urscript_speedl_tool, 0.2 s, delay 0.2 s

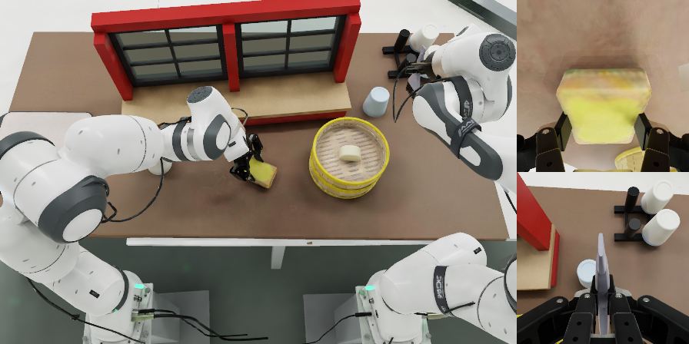R 425 859 706, -4 81 58, 100 1 6, 11. L -15 1106 520, 39 90 -18, 42 0 91, 63. Camera 1135, -1 91 42, 100 1 0

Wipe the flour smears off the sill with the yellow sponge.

speedl(in_tool([-0.027, -0.106, -0.023, 0.28, -0.10, -0.15]), a=5) # right
rq_move(254) # right
speedl(in_tool([0.000, 0.000, 0.000, 0.00, 0.00, 0.00]), a=5) # left
rq_move(0) # left
